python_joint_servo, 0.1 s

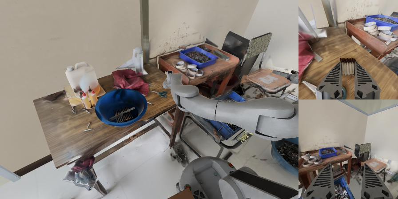R joints -107 -5 61 -160 59 -38 -13, 355 -548 253, 88 -41 -25, -42 -91 1, 119. L joints -20 35 86 -62 -84 30 7, 803 135 24, 67 -27 -69, -37 -93 0, 52. Camera -70 685 792, 68 -29 -68, -40 -92 0
right.servo_j([-1.860, -0.085, 1.071, -2.793, 1.021, -0.658, -0.223])
right.gripper.move(0.119)
left.servo_j([-0.357, 0.607, 1.498, -1.079, -1.466, 0.515, 0.119])
left.gripper.move(0.052)

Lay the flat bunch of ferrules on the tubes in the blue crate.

left.servo_j([-0.360, 0.600, 1.500, -1.068, -1.466, 0.523, 0.114])
left.gripper.move(0.011)
